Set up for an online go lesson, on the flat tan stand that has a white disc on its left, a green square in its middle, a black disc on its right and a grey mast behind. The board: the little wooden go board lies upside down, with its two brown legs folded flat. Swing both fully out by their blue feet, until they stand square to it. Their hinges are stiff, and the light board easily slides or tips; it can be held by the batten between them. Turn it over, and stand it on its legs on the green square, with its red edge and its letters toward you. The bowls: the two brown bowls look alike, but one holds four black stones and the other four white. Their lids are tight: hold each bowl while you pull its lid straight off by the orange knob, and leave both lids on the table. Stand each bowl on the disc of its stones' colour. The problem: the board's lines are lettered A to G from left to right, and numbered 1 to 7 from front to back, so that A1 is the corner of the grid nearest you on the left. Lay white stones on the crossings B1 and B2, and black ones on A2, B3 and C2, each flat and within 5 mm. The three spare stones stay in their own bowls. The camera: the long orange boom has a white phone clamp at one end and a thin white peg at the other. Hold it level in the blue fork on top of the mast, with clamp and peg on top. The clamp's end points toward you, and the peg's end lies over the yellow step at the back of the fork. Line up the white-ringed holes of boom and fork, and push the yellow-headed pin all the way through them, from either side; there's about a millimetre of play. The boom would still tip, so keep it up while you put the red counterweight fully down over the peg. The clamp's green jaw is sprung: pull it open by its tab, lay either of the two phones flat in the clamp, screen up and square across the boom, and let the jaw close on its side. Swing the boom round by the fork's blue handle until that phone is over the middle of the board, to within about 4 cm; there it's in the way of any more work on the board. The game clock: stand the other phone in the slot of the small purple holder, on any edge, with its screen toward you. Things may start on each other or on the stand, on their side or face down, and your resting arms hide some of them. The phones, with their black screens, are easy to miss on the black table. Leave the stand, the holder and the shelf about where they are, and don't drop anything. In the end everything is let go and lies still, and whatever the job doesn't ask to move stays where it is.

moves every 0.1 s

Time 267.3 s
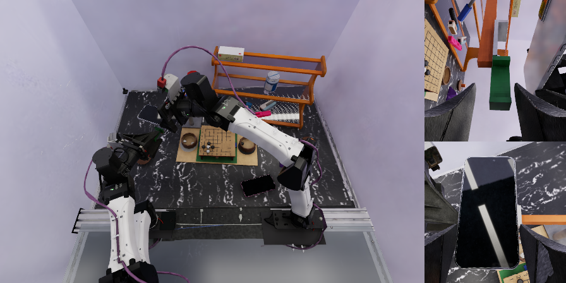C559 R451631358412536532537508593073 L442646349540508591502400508044

L495494503505497502500
L496494503504497502500
L496496503504498501460
L498498502502498501460
L499500501501499500468
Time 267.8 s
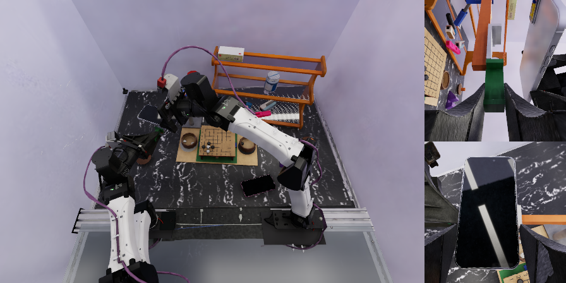C559 R451631358412536532537508593073 L441644350538506592503400505019

L499501500501499500482
L499501501501499500482
L499501501501499500482
L499502497503500500490
L498504493505501499490
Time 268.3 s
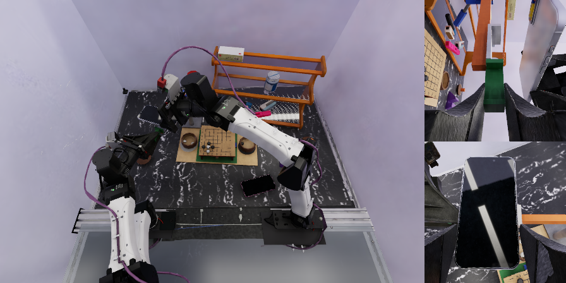C559 R452631358412536531537509593073 L441645350538504593502400504020

R499502501504500500490 L497507490506501499490
R498505502507500501490 L497510488506502498490
R498511501508500500490 L496513489504501498490
R497513502509500500490 L495515490503500498490
R495512500509499500490 L498509492
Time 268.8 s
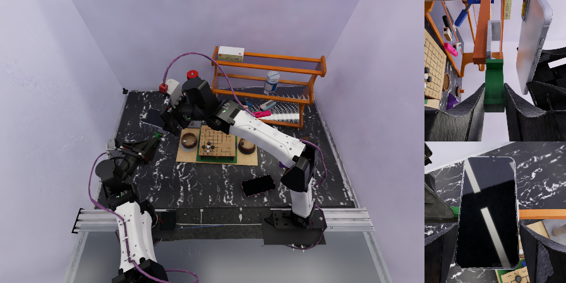C559 R453636358413538532537506593073 L439649347537498593500400497020

R494513499508499500490 L499505495
R495506499507499501490 L500502497
R495500500506500502490 L500502498
R495495501506500502490 L500501498
R495493501505500502490 L500502498
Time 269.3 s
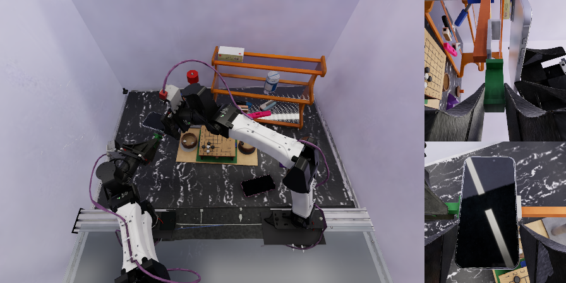C559 R452640357414539532536503593073 L439650346537497593500400497020

R496494501505500502490 L500502498
R496495500504500502490 L500501499
R496495500504500502490
R497497500
hold
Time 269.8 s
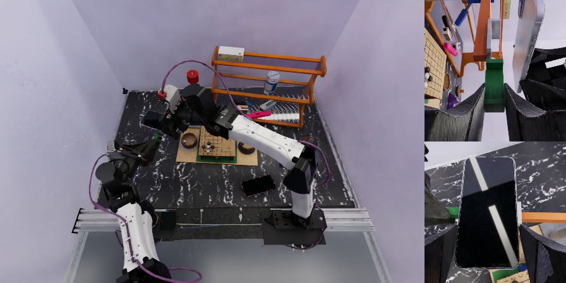C559 R451638357413535533536500593073 L439650346537497593500400496020

hold
R501503501
R501503500
R501502500
hold
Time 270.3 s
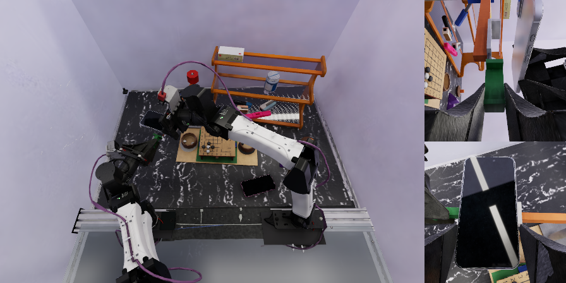C559 R451639357413535533536500593073 L439650346537497593500400496020

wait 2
R500504503500501502490
R499508504501502503490
R499515504501502503490
R498516504
R498516503500501502490
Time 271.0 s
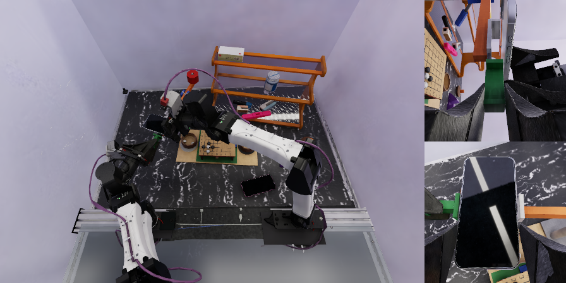C559 R452644357413535534536499593073 L439650346537497593500400496020

R499515502499501501490
R499507502
hold
hold
hold
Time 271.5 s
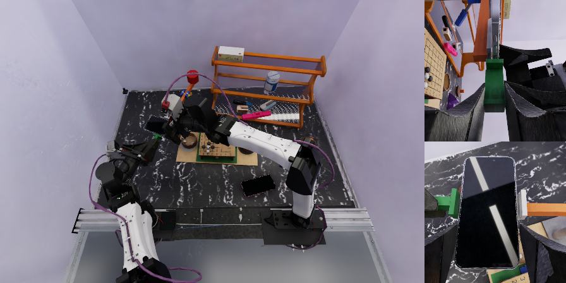C559 R451648357413535534536499593073 L439650346537497593500400496020

hold
hold
hold
hold
R502501503 L500500502
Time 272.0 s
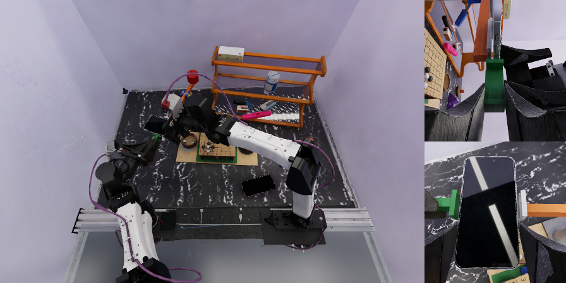C559 R451647357413535534537500593073 L439650346537497593500400496020

R503501506 L501499505500499500490
R503501506 L502500506
R502501505 L505500507499501500490
R502501504 L503500505
R501501503 L502500504
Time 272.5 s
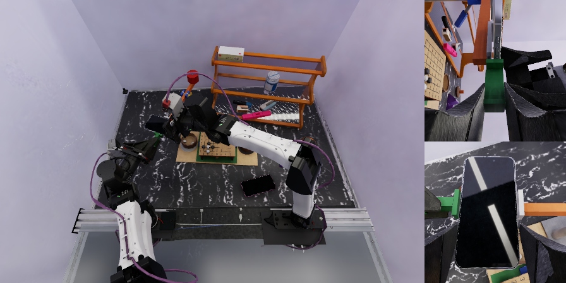C559 R452647358413534535537500593073 L439650348537497593499400497020

L501501502
hold
hold
L502501501
hold
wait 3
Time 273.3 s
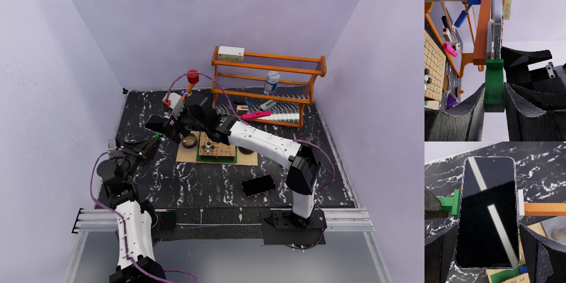C559 R452647359413534535537500593073 L440650348537497593500400497020

hold
R500501500500500500520 L501501500500500500529
R500501500500500500520 L501501500500500500529
R500501500500500500519 L501501500500500500527
R500502499
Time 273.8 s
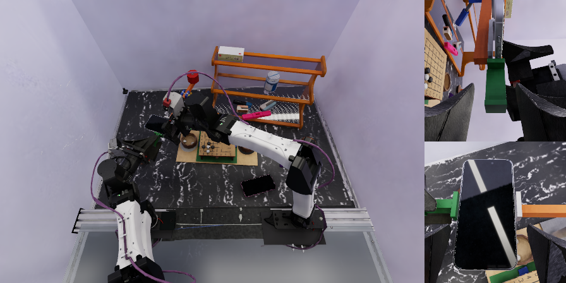C559 R452647359413533535537500593091 L440650348538498592500400497047

R500503498 L498499500
R500504498 L498499500
R500503498
R500503499
R500503499
R510496495499499498500 L499501488499504499500
R520488490498499497500 L499502477498508498500
R532474485499497501500 L494502470498507499500
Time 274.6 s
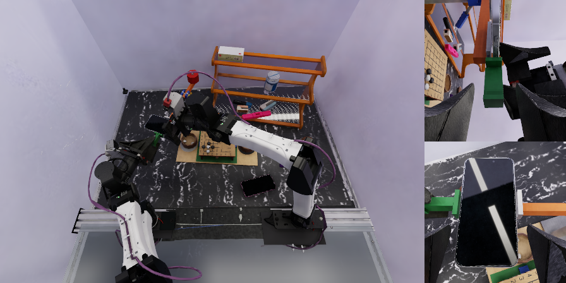C559 R453646358413534534537501593091 L437649346536496593501400496047

R542462482499496504500 L493504467498508499500
R557461488500495512500 L492507474497505498500
R565467495500494517500 L490508480497502497500
R559495515499495520460 L497509487497503496500
R544511533499495522460 L503508492497504497500
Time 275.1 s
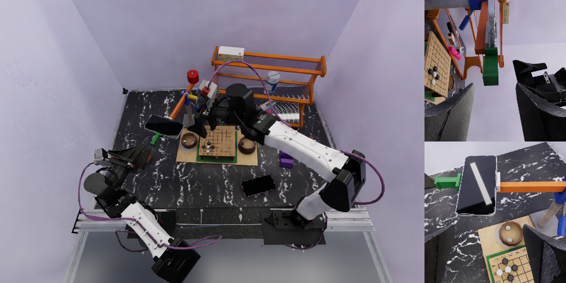C559 R475633357408522534535504593081 L431649339533496594502400495047

R520531547498495522460 L506506495498505498500
R506546553497495520460 L505505497498504498500
R492554553496495517460 L504505498498503498500
R487559549496496516466 L503505498498503498500
R479554538496497514487 L502505499498502498500
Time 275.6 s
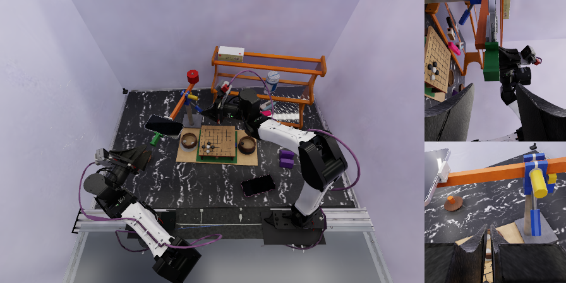C559 R481653381406503533533518593002 L432649338536497593502400496047

R475548529497498512500 L501504499
R472539520498499510500 L500504500
R471529516499499509500 L500504500
R473517511501499507500 L499503501
R476513508501499505500
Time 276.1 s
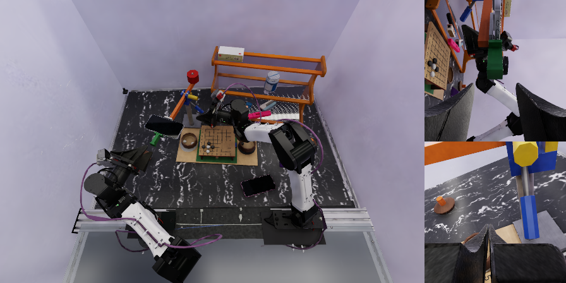C559 R474670388405497532530525592000 L433650337537498593500400498047

R483508505501500503500
R489506504
R492505502
R493505502
R493506502
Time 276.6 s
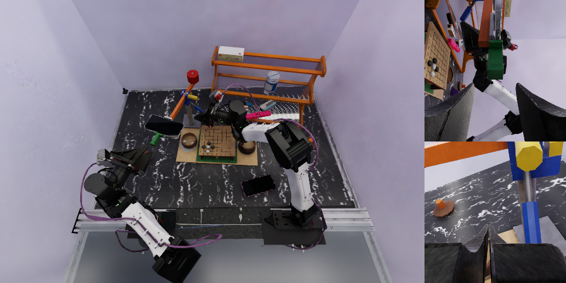C559 R472670389405494531529524593000 L432650338537498593500400498047

R493507502
R494507502
R496506501
R499502501
hold
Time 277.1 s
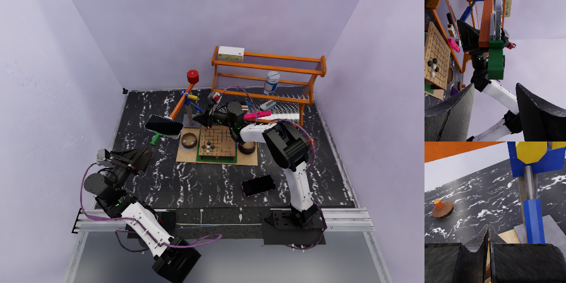C559 R470672389405495532530525592000 L432650338537498593500400498047

R500498501
hold
hold
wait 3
R504501507499499500500
R507502515
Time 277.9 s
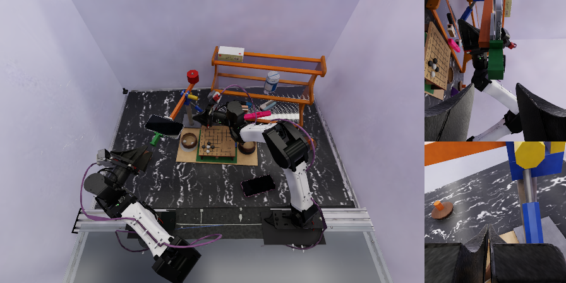C559 R470671390405494532530525592000 L432650338537498593500400498047

R510501520
R512504522
R514507520497499498500
R512508516497499498500
R511510513496498497500
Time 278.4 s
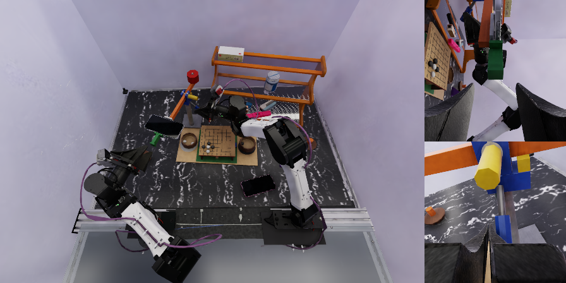C559 R472669397406491532529523593000 L432650338537498593500400498047

R510512512496498497500
R511512515496499497500
R513513519496501497500
R514515523495503497500
R515517526495504496500
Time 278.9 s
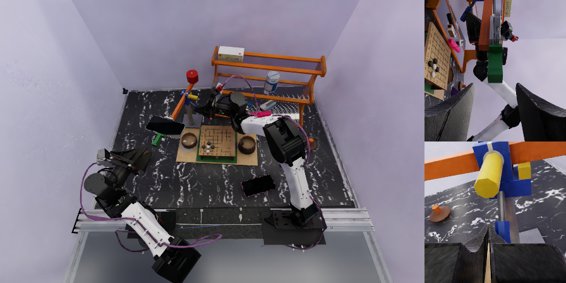C559 R472667397404490525522523595000 L432650338537498593500400498047

R515518530495506496500
R516519533495507496500
R517520535495508496500
R516520536495509496500
R515520536495509496500
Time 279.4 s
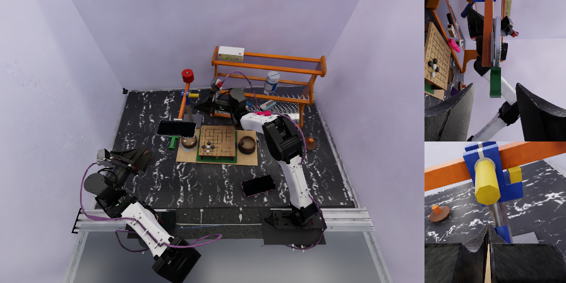C559 R471666401403490521518523596000 L432650338537498593500400498047

R515521538495511496500
R516520540495512496500
R517519543496513497500
R518519540495513496500
R519519535495513496500
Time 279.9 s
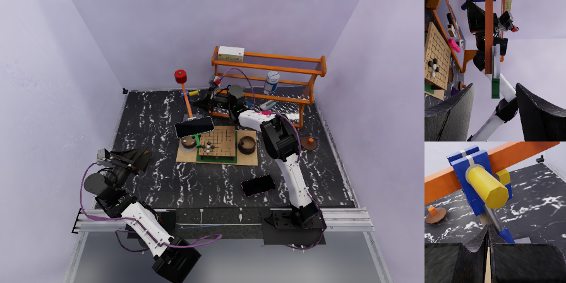C559 R470666405402490519517522596000 L432650338537498593500400498047

R519520531495513496500
R519519529495513496500
R519519528496513497500
R519519528496513497500
R519519528496513497500
R519518528496512497500
R518518527496512497500
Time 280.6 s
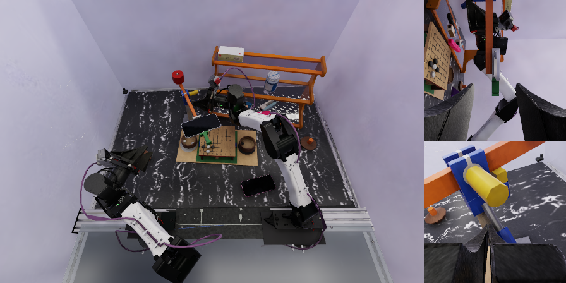C559 R470666405402490520517523596000 L432650338537498593500400498047

R518518527496512497500
R518518527496512497500
R518518527496512497500
R518518526496512497500
R518517525496512497500
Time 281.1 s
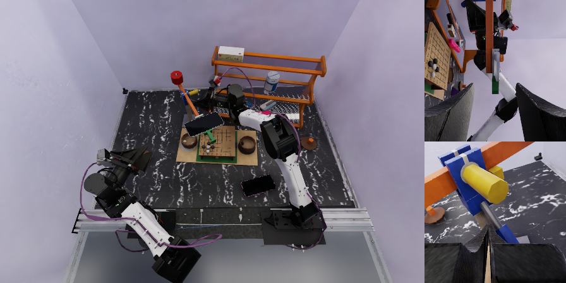C559 R470667406403491521518523596000 L432650338537498593500400498047

R517517524496511497500
R516516523497511497500
R516515523497511498500
R515515521497510498500
R514514521497510498500
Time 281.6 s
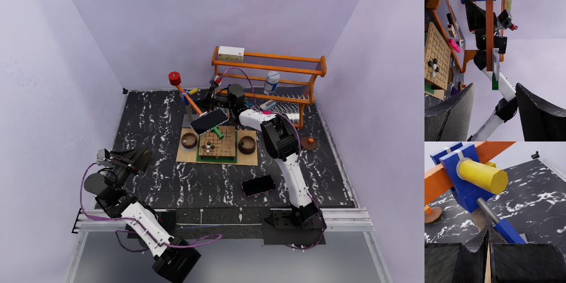C559 R471668407403492522520523595000 L432650338537498593500400498047

R513513520497510498500
R512512518497509498500
R511509516498508499500
R500493501
R482477481505493504500
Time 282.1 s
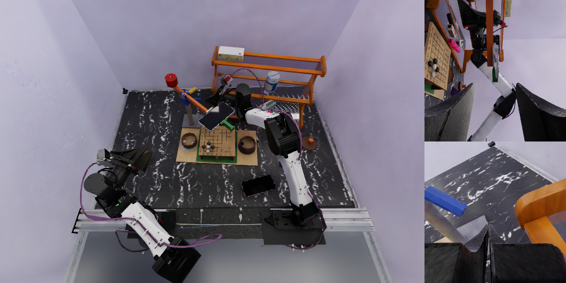C559 R484678423411499545543529586000 L432650338537498593500400498047

R468475465506485504500
R467476462505483503500
R477478469504485503500
R492481480503489502500
R495481482503490502500
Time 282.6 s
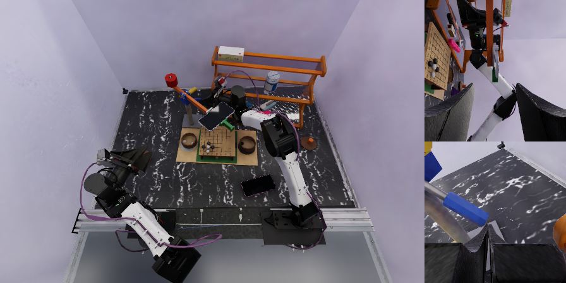C559 R477677418409498541538527588000 L432650338537498593500400498047

R495481483503490502500
R495481484503490502500
R494482486503491502500
R495483489503494502500
R498487498503499502500
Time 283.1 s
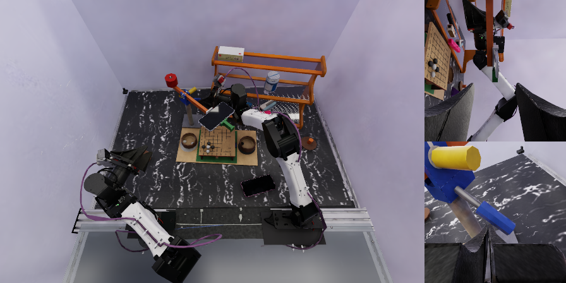C559 R475668411405493529527524593000 L432650338537498593500400498047

R502504506
R506523513495505498500
R507530514493505496500
R507530514493505496500
R505529512493505497500
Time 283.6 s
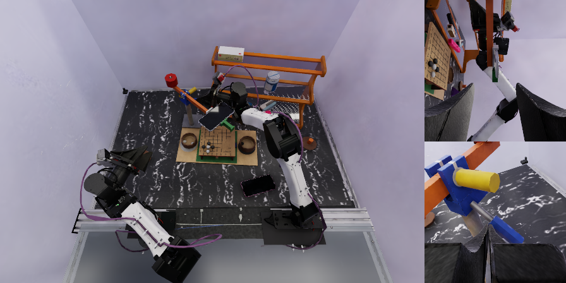C559 R474666411404491528526522594000 L432650338537498593500400498047

R504526510494504497500
R503517507497503498500
R502506504
R500498501
R499495499
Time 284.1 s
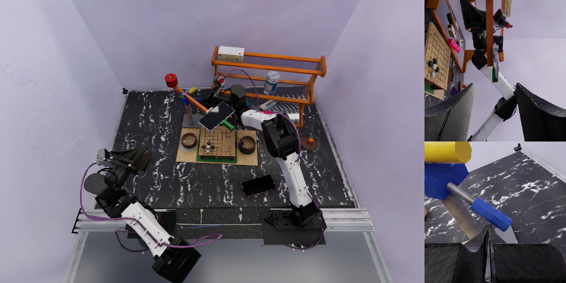C559 R475673413405495532530527592000 L432650338537498593500400498047

R499495499
R499495499
R510487494504498501500
R521479489507498502500
R533480486507498502500
R542479483507499501500
R548467483511501501500
R552461482513502499500
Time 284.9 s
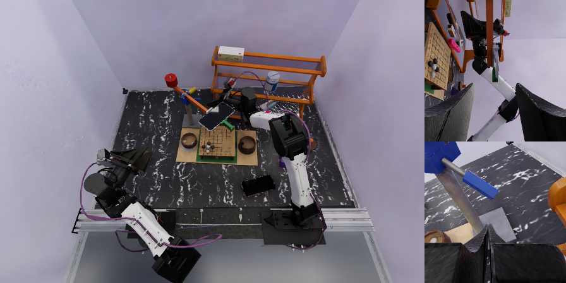C559 R489674412407497536534527590000 L432650338537498593500400498047

R556463481514504497500
R559469483513505496500
R560483481510505493500
R559496480506505491500
R560508471500504486500
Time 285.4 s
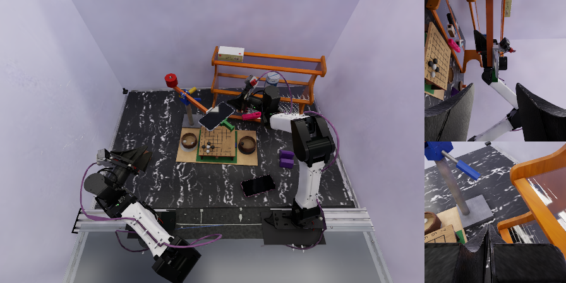C559 R511668409411499545544516588000 L432650338537498593500400498047

R561516464495503483500
R559512454493501480500
R558508447491499478500
R552505441490498477500
R547506437489496477500
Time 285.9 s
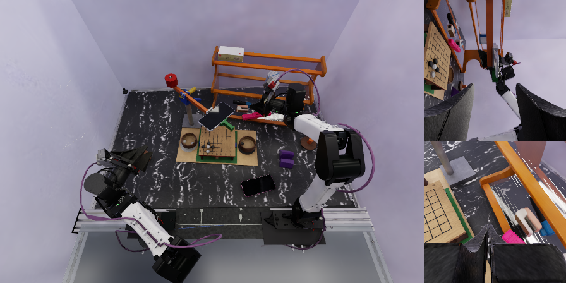C559 R538666398419522554556505583000 L432650338537498593500400498047

R541514433487495477540
R537520431485494476540
R533522427483492473540
R531518425483491470540
R526516418483488465540
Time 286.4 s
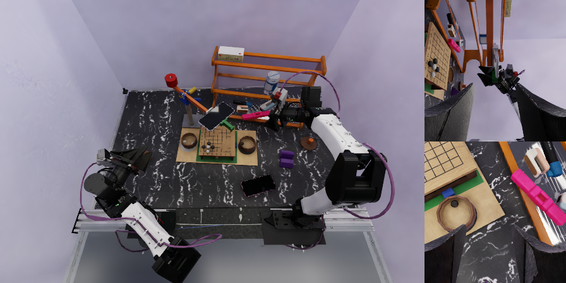C559 R552670378429553546554498584065 L432650338537498593500400498047

R523518410481486461537
R517522405479484459515
R510524403477482458508
R508523402477482459500
R510522401477483459500
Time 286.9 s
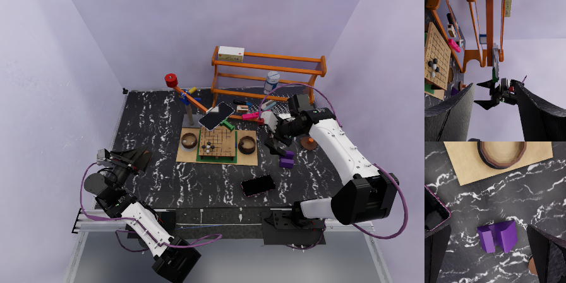C559 R555675350457588522533493594091 L432650338537498593500400498047

R517508402480485463500
R524496403483488466500
R521489419489490469500
R514489432494490471500
R499505449497488471500
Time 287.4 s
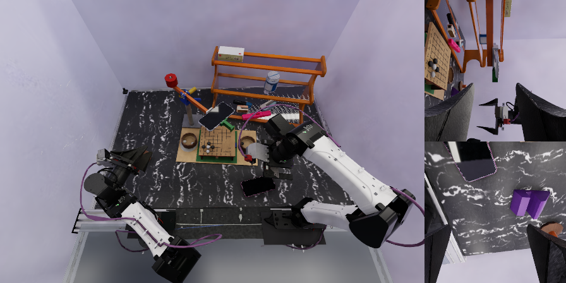C559 R555672323489599509505492600091 L432650338537498593500400498047

R488517462499487472500
R477537476500485471500
R471554485499485469500
R474560497499489474500
R476556506500492481500
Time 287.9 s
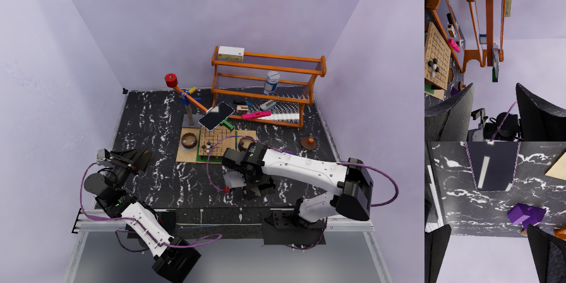C559 R542686317520598508476497597091 L432650338537498593500400498047

R487541507500497488500
R495529503499499491500
R501517498499499493500
R505509495499500495500
R507504493499500496500
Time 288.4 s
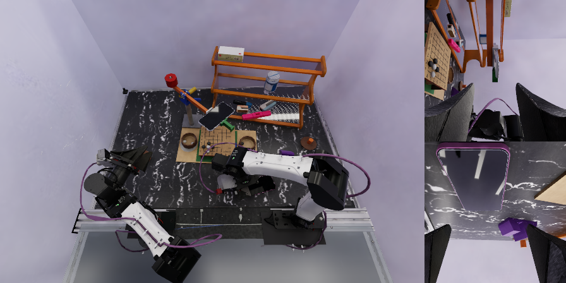C559 R538695320526596510474497597091 L432650338537498593500400498047

R508503492498500496500
R509502491498500495500
R509502491498500495500
R510502491498500495500
R511502493498501495500
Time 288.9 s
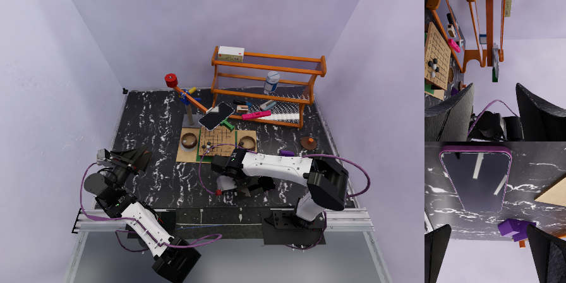C559 R537695320526596510473497596091 L432650338537498593500400498047

R510501494498501496500
R507500496498501497500
R504499498
R502500499
hold
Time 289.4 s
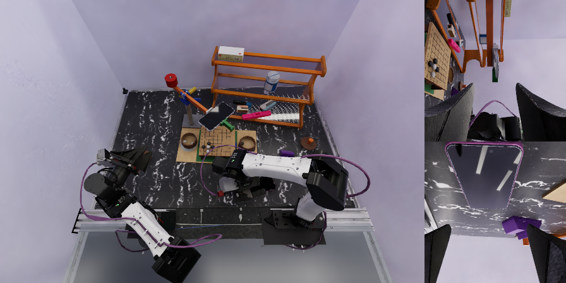C559 R540695318530595508474500597091 L432650338537498593500400498047

hold
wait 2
R498515502501500503500
R497529505502500505500
R499539505502500504500
R498541507502500505500
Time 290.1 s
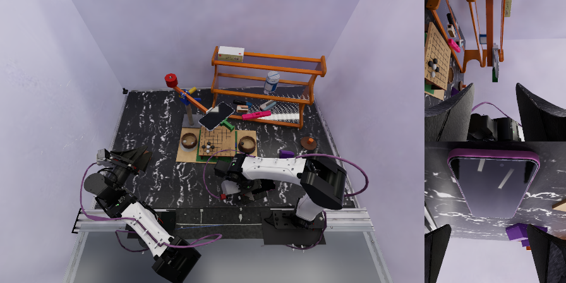C559 R543702317532594507474502597091 L432650338537498593500400498047

R497533507502500504500
R499526507501500504500
R496516507502499504500
R494509507502499504500
R492505507502498504500
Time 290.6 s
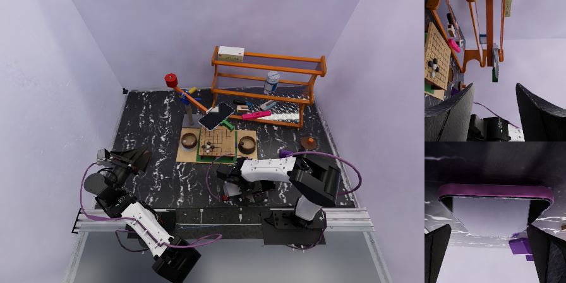C559 R544710317532594506476502597091 L432650338537498593500400498047

R493503506501498504500
R494503506501498503500
R494502506501498503500
R495502505501499503500
R496501504
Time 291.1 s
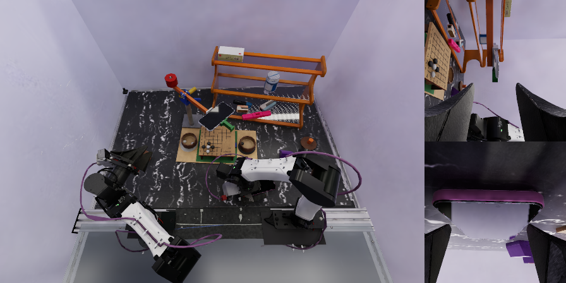C559 R543710318530595508475500597091 L432650338537498593500400498047

R498501502
hold
R500500500500500500460
R501499500500500499460
R501499499500500499460
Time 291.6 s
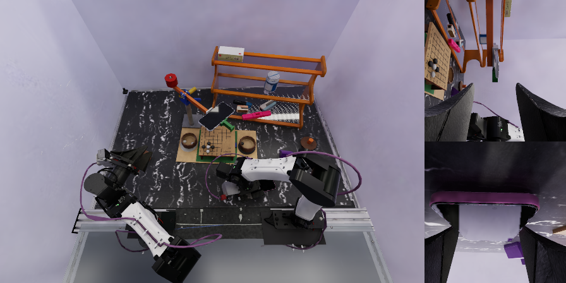C559 R543711319529595508474500597071 L432650338537498593500400498047

R501499499500500499460
R501499499500500499460
R501499500500500499460
R501484500
R501469500
R501460500
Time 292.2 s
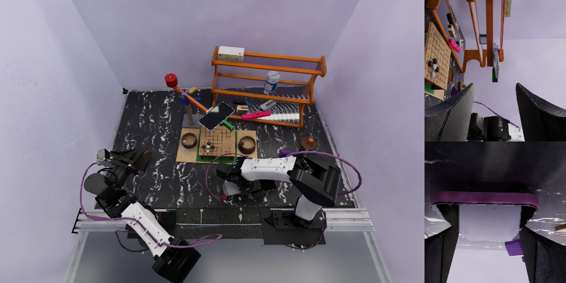C559 R543710318530595507474501597071 L432650338537498593500400498047

R499453501
R499463501
R502474499
R503484498
R501488499
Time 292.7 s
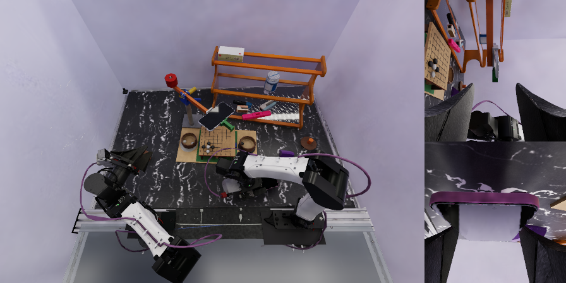C559 R543701318531595507474501597071 L432650338537498593500400498047

R499489501
R498489502
R498490502
R498492502
R499496501
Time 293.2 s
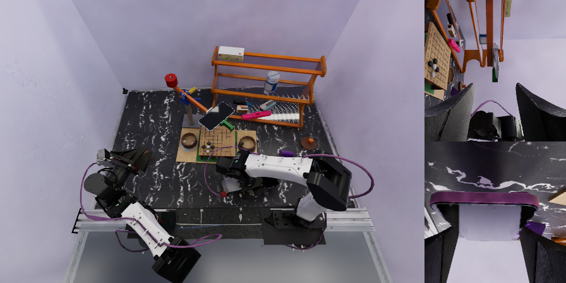C559 R543698319529595508474500597071 L432650338537498593500400498047

hold
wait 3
R509495507505507505490
R518490514510514509490
R534477523517525518490
R547471528521533524490
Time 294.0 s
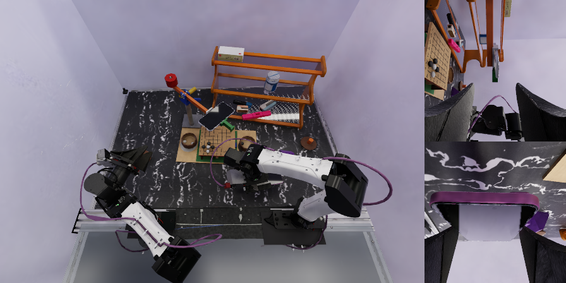C559 R549692323520597513489489599071 L432650338537498593500400498047

R548469531524539528490
R542470534526541530490
R529476534526542530490
R519481536526542532490
R511483538527541534490
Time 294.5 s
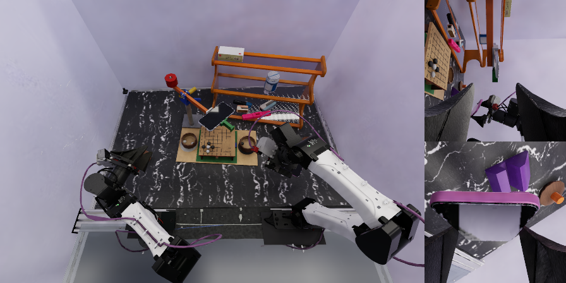C559 R568678333502592540550464579071 L432650338537498593500400498047

R508481542528542536490
R508478546531542536490
R508474549533542537490
R507481550533539535490
R507485549533537533490
